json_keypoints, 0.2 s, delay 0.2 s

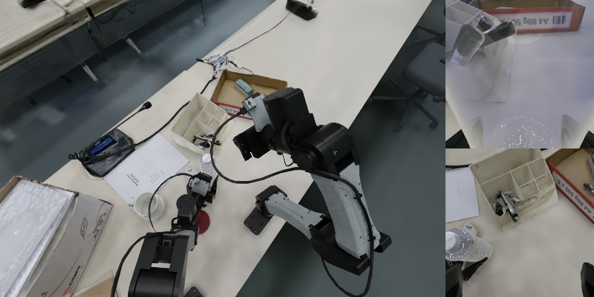R 170 -271 348, 65 -15 -75, -22 -98 0, 89. L 241 -170 70, 32 -92 -22, -94 -33 1, 58. Camera 40 -7 830, 28 -34 -90, -75 -66 1
{"right": {"points": [91.5, -253.4, 437.7, 181.4, -218.0, 348.1, 157.6, -324.1, 348.2]}, "left": {"points": [202.0, -59.6, 96.8, 204.2, -183.0, 70.5, 277.7, -156.9, 70.1]}}

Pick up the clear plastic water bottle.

{"right": {"points": [88.5, -253.9, 436.6, 179.3, -221.2, 347.1, 152.2, -326.3, 347.0]}, "left": {"points": [194.9, -76.5, 132.9, 220.5, -192.1, 105.9, 255.3, -178.3, 105.9]}}
